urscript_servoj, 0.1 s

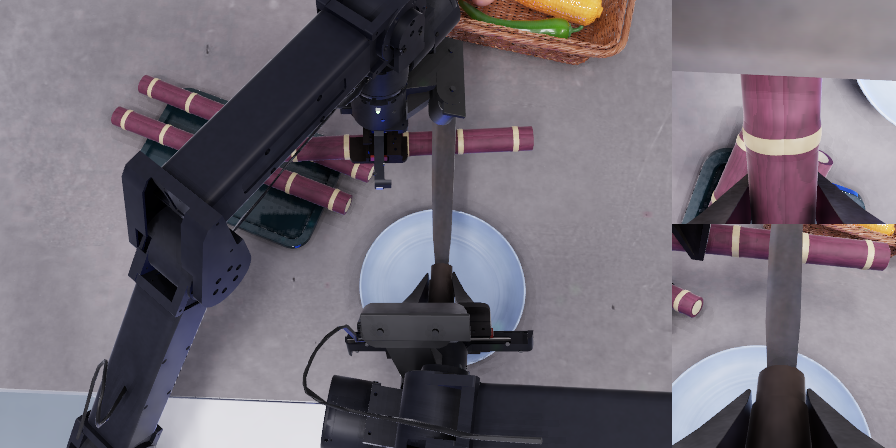R joints 82 94 62 -55 63 75, 190 -35 159, 87 -9 -48, 0 -98 18, 26. L joints -39 135 133 -88 -1 51, 365 35 123, 0 2 -100, -100 -4 0, 28. Camera -13 11 852, 36 9 -93, 5 -100 -7
servoj([1.4385, 1.6351, 1.0908, -0.9592, 1.1000, 1.3061]) # right
rq_move(181) # right
servoj([-0.6723, 2.3483, 2.3230, -1.5414, -0.0248, 0.8861]) # left
rq_move(174) # left

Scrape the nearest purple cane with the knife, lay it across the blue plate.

servoj([1.4428, 1.6257, 1.0699, -0.8457, 1.1069, 1.2191]) # right
rq_move(255) # right
rq_move(255) # left
